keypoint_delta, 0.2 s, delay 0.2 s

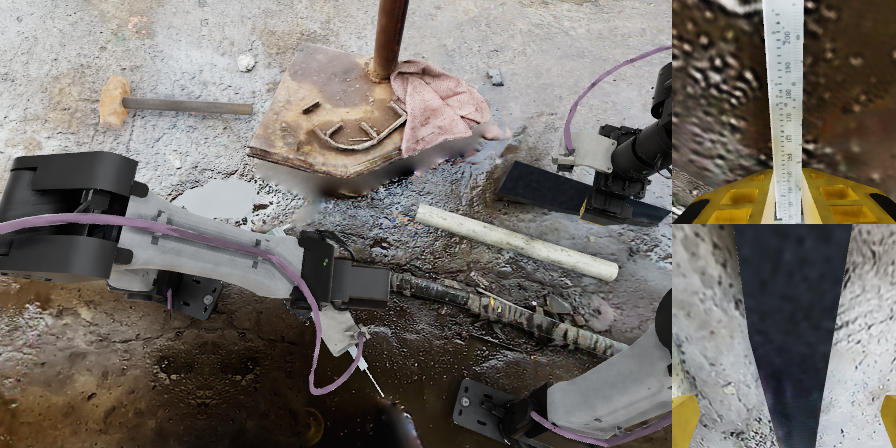R 420 613 248, 2 100 4, 31 -4 95, 94. L -33 696 73, 1 100 -1, -84 0 -55, 13. Camera 708, 0 96 28, 100 1 0

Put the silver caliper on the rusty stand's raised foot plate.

R500500500499500495502500504 L496472501508499510486499496
